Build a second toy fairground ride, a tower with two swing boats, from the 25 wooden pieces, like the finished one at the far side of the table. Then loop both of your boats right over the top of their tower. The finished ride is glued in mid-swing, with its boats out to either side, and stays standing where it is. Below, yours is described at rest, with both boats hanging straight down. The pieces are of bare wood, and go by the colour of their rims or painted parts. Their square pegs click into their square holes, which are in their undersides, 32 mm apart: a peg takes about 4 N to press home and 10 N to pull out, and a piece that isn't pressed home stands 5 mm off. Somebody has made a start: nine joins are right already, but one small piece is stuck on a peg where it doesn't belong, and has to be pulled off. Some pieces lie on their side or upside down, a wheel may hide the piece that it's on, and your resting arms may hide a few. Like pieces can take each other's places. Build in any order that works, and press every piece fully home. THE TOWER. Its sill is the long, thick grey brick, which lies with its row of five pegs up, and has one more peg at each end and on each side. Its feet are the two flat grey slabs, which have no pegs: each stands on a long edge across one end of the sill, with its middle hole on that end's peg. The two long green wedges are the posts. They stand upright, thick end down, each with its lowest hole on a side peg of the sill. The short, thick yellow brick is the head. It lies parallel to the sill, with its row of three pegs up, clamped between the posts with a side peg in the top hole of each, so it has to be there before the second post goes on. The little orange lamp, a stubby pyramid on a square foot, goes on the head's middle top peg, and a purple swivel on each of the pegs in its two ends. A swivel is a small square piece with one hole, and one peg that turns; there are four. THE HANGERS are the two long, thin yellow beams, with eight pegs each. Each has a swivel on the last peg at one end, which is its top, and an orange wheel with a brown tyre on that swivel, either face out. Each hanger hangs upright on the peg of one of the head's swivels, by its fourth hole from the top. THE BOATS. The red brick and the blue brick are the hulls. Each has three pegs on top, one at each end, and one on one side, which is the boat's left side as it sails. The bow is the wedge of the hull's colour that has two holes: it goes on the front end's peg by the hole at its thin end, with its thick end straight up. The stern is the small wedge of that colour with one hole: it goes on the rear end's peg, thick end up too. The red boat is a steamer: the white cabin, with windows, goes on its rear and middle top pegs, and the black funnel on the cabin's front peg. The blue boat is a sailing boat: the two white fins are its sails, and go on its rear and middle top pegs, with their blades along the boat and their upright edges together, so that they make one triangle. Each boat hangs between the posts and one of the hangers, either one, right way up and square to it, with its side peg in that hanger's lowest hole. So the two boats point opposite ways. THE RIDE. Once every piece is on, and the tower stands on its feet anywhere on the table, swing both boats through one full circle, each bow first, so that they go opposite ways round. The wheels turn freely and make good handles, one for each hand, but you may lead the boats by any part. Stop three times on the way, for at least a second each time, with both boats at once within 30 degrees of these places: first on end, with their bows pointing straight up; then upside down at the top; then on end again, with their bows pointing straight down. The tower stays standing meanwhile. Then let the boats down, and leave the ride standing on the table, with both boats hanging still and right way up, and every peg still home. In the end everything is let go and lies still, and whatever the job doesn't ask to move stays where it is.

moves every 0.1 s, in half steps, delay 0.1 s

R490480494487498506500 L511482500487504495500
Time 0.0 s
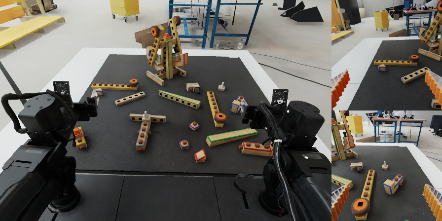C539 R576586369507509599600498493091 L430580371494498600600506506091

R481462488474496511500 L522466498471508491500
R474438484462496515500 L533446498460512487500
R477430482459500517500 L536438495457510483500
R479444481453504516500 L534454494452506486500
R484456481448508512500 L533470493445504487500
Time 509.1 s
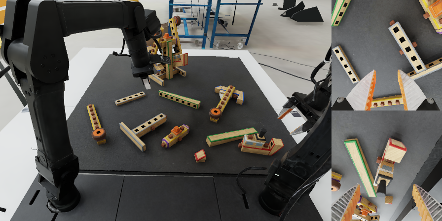C539 R602603358468595504513508401064 L485585392516597517515514402027

R493546497490524522500 L547498484
R492546499490524520500 L544502485501494503500
R493548497490526520500 L543508484499492502500
R491558495489530524500 L556514477499492502500
R490548494490526522500 L544508480499494502500
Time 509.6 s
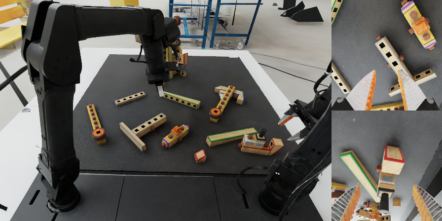C539 R604610358462592504498504400064 L497589386514598512512510401027

R480554497490522520500 L541510482499492502500
R470562499491520518500 L542512480500492500500
R463576496490522520500 L549520472499492502500
R467562498493518519500 L538514478499494502500
R476538501495514513500 L540516479500492500500
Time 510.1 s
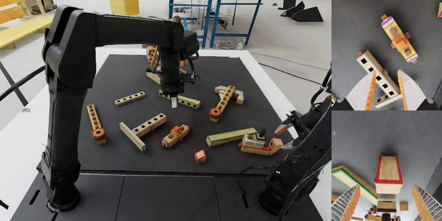C539 R603621357456590505486498401064 L508596378511599506511505401027

R481518504498508510500 L543516478502492501500
R479512498498506510500 L553522469500492500500
R476512495496504511500 L545516479503494499500
R475510493495504513500 L541516477503494499500
R473510492495504513500 L544516476503492499500
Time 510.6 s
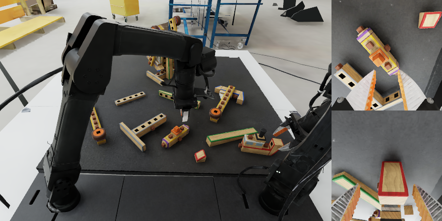C539 R604623358456590507483500402064 L516603368506600500510500401027

R473510492495504513500 L552524466503494499500
R473510492495504513500 L546518475503494497500
R473510492493504512500 L542520473503494497500
R474510490493504512500 L544522474503492497500
R474510490493504512500 L548528469503492497500
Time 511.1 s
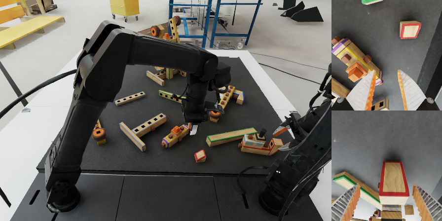C539 R604623358456590508482500402064 L523610359501600497510497401027

R474510490495504513500 L544524474503494497500
R474510490495502513500 L535524486505494493500
R474510490495502513500 L530520501507492492500
R474510490495502513500 L526522506507492492500
R472510489493502512500 L518526503505494493500
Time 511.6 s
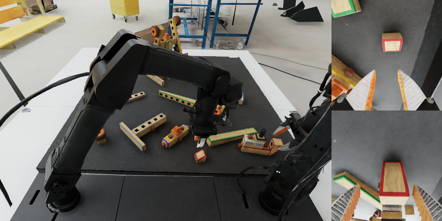C539 R604623358456590508482500402064 L528616352499600496511496401027

R472510489493502512500 L515526501504496495500
R474510490495502513500 L510524502504496495500
R475510488495502513500 L507522503503496497500
R474510490493502512500 L506522500
R472510489493502512500 L506522500
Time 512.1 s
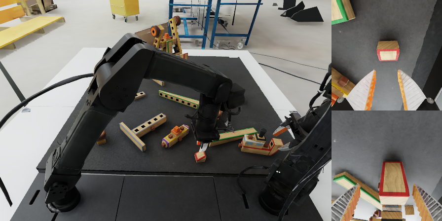C539 R604623358456590508482500402064 L530620350499600496512496401027

R474510490495502513500 L506520500
R475510488495502513500 L505516504
R474510490495502513500 L503510508
R474510490495502513500 L501508509
R472510489495502513500 L501506509
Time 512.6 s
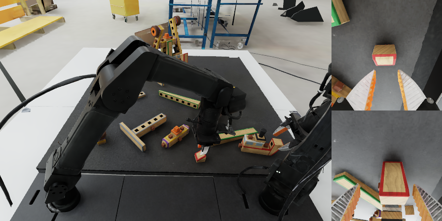C539 R604623358456590508482500402064 L531622349499600496512496401027

R474510490493502512500 L501506509
R472510489495502513500 L501506509
R474510490495502513500 L501506509
R474510490495502513500 L501504509
R474510490495502513500 L501504509
R474510490495502513500 L501506509
R474510490493502512500 L501504509
R472510489495502513500 L501506509
R474510490495502513500 L501504509
R474510490495502513500 L501504509
R474510490495502513500 L501504509
R474510490495502513500 L501506509
R474510490495502513500 L501504509
R474510490495502513500 L499504508
R474510490495502513500 L499504508
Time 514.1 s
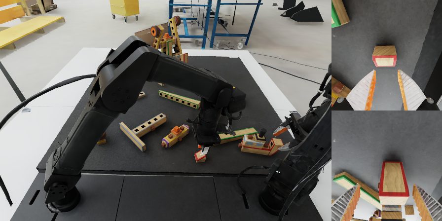C539 R604623358456590508482500402064 L531623349500600496512496401027

R476508491494502510500 L499502508
R483506494495502509500 L499502508
R491502496 L499502508
R493500497 L499502508
R494500498 L499502508
